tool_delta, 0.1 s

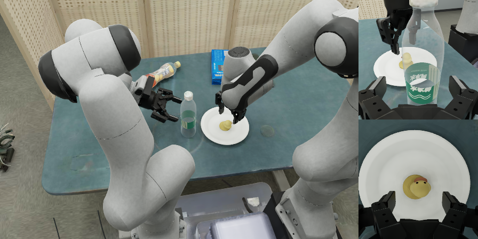R 197 957 761, 2 100 -1, 68 -3 -73, 64. L -7 908 752, 92 36 -14, -15 1 -99, 85. Camera 1033, 0 79 61, 100 0 0

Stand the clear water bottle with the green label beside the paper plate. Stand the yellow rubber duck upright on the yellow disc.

R518515460500501499501 L520506465497498499499
